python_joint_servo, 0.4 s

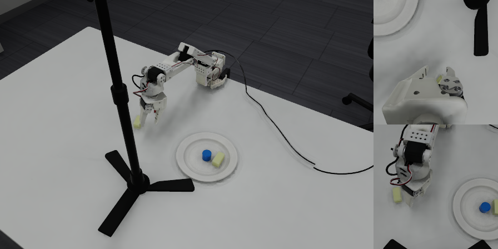R joints 5 47 -56 89 -26, 293 -27 63, 17 -2 -99, 84 -52 15, 32. Camera 761 388 712, -58 -36 -73, -53 85 0
arm.servo_j([0.081, 0.814, -0.972, 1.554, -0.447])
arm.gripper.move(0.032)

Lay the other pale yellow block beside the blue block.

arm.servo_j([0.282, 0.825, -0.948, 1.583, -0.846])
arm.gripper.move(0.033)
